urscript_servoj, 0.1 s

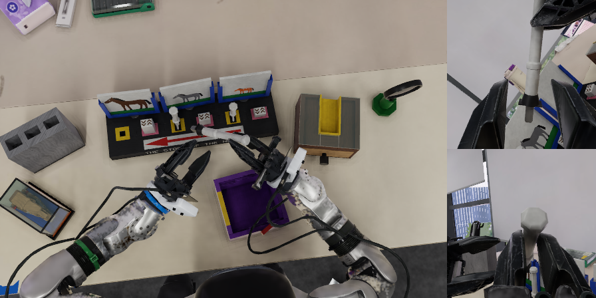R joints -18 -39 27 -14 47 -18 18, 300 -30 211, 56 72 41, 81 -58 -7, 12. L joints -36 65 -59 -21 -3 -15 31, 296 36 183, 65 -72 22, -36 -56 -75, 36. Camera 70 17 958, 28 -3 -96, -11 -99 0
servoj([-0.3166, -0.6721, 0.4688, -0.2527, 0.8217, -0.3213, 0.3203]) # right
rq_move(218) # right
servoj([-0.6284, 1.1407, -1.0338, -0.3648, -0.0570, -0.2663, 0.5388]) # left
rq_move(141) # left

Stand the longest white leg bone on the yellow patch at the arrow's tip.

servoj([-0.3229, -0.6915, 0.4682, -0.2720, 0.7545, -0.3101, 0.2769]) # right
rq_move(255) # right
servoj([-0.6031, 1.1020, -1.0420, -0.4761, -0.0339, -0.1088, 0.6007]) # left
rq_move(138) # left
